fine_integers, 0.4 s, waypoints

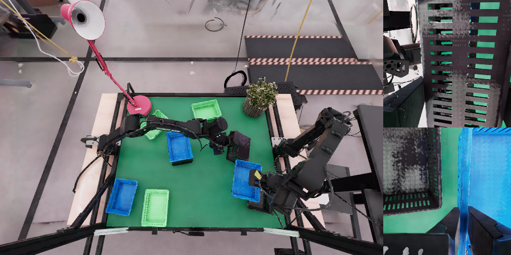R -178 -266 175, 6 26 -96, 21 94 26, 5. L 6 -189 117, -17 -81 -56, 13 54 -83, 52. Camera -252 8 922, 40 2 -92, 1 -100 -1
-17848,-26604,17488,3369,30661,4102,548,559,-18937,11733,-3010,-26798,14323,5201

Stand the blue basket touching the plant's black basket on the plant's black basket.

-17850,-26602,17482,3367,30655,4095,0,272,-18980,8882,-2932,-26784,14391,4088
